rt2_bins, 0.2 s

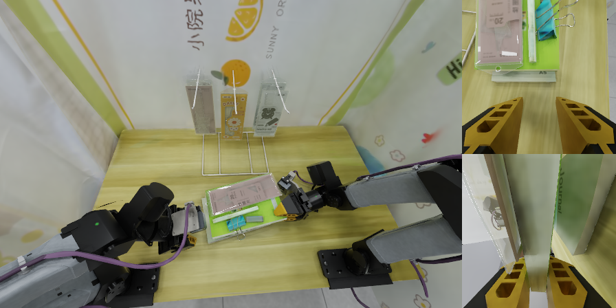R 133 -113 75, -25 96 -14, -5 -16 -99, 17. L 104 138 69, 10 -59 -80, -99 -17 1, 43. Camera -14 54 620, 56 -7 -83, -7 -100 3

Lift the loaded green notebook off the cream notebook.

0 129 128 127 128 128 128 255 128 128 127 129 129 128 139
